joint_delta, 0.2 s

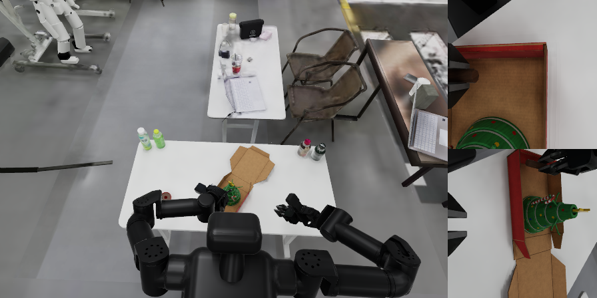R joints -63 -91 99 -128 -56 15 11, 343 -245 157, 41 58 -71, 82 -58 0, 15. L joints -54 31 -88 -111 160 -49 75, 353 42 80, -6 -9 -99, 86 -51 0, 16. Camera -103 28 1376, 55 1 -84, 3 -100 1

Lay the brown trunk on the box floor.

R500500500500500500500501 L498497499500502496498485
